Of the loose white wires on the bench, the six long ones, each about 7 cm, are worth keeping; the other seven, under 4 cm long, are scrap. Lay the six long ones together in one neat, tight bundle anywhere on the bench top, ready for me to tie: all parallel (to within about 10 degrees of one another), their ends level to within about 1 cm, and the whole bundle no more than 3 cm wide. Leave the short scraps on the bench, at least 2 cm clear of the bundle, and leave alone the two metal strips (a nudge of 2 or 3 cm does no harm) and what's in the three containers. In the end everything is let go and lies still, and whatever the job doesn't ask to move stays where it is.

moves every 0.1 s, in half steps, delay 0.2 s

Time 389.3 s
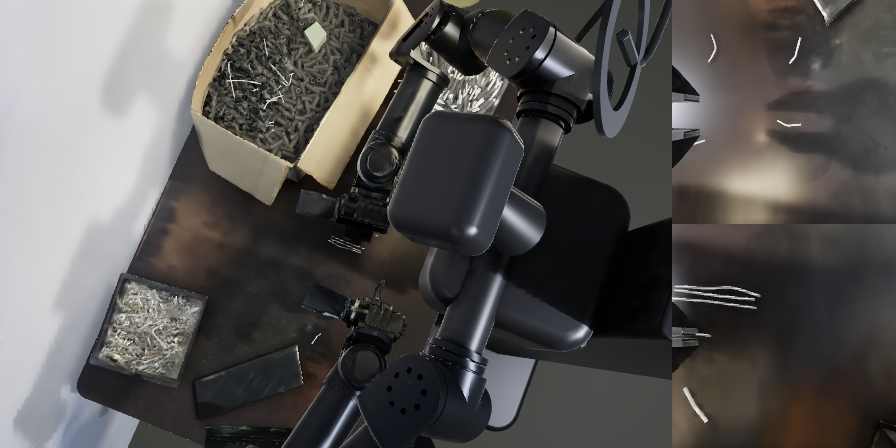C581 R513840298500600500530500595002e556765369 L515827250499600500538500593021e479738180

hold
hold
hold
R484500490
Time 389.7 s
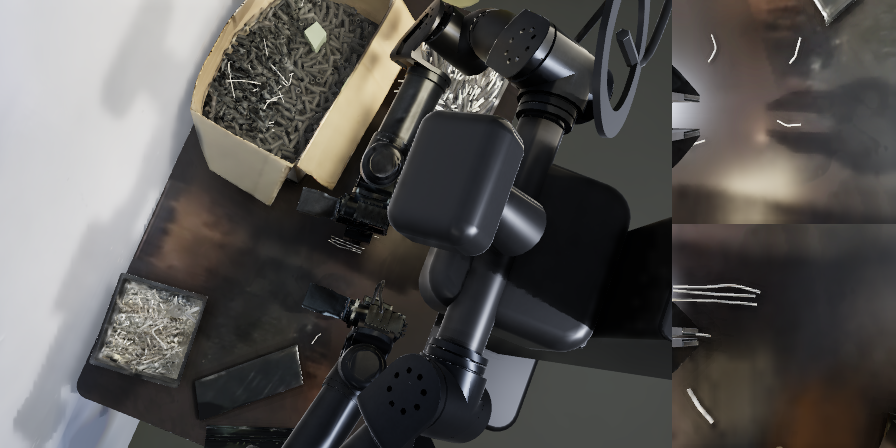C581 R514840298500600500531500595002e556765368 L515827250499600500538500593021e479738180

R468500480
R472498483
R476498487
R477502489e466490494
R473500486e462488494
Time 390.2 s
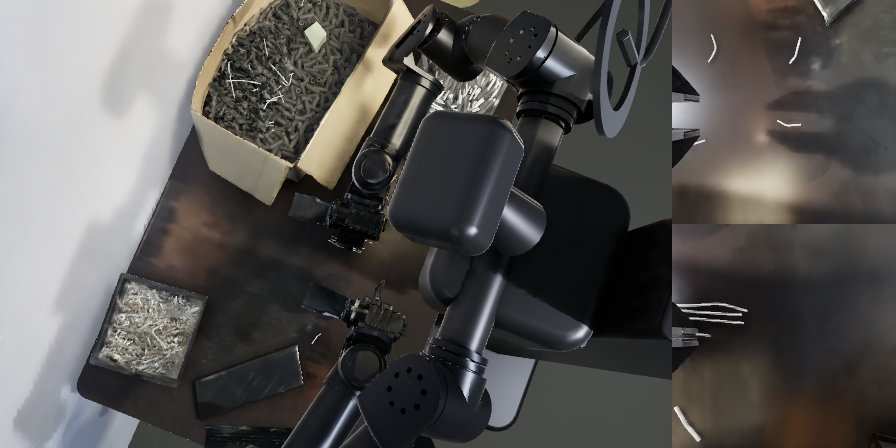C581 R509840295500600500531500595002e553766366 L515827250499600500538500593021e479738180

R476500492
R488500493
R493504495
R493504495e478488500
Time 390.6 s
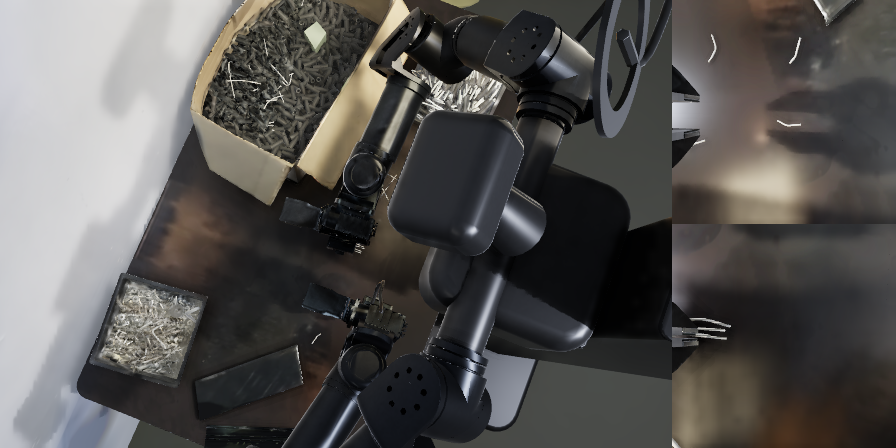C581 R505840293500600500531500595002e547764364 L515827250499600500538500593021e479738180

R490504494e474486501
R490502498
R492506497
R496510497
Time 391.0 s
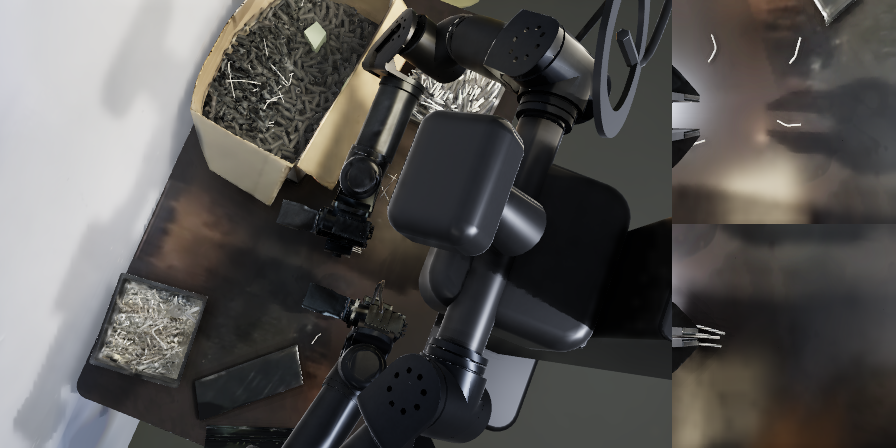C581 R504841292500600500531500595002e544763364 L515827250499600500538500593021e479738180

R496508497e483490502
R499504498e486490502
hold
hold
